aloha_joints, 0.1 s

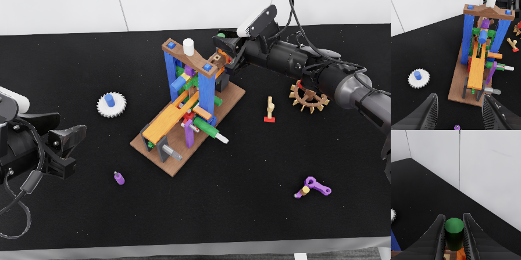R joints 11 108 -75 -75 -36 60, 487 -65 191, 63 74 -26, 76 -65 0, 15. L joints -30 49 -62 1 54 -1, 231 185 296, 68 -39 -62, -48 -88 2, 41. Camera 2 -3 704, 47 0 -88, -4 -100 -2
[-0.524, 0.856, -1.078, 0.014, 0.941, -0.013, 0.41, 0.197, 1.892, -1.314, -1.309, -0.631, 1.041, 0.15]

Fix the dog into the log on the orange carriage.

[-0.524, 0.856, -1.079, 0.013, 0.941, -0.013, 0.41, 0.188, 1.907, -1.323, -1.341, -0.651, 1.069, 0.00]
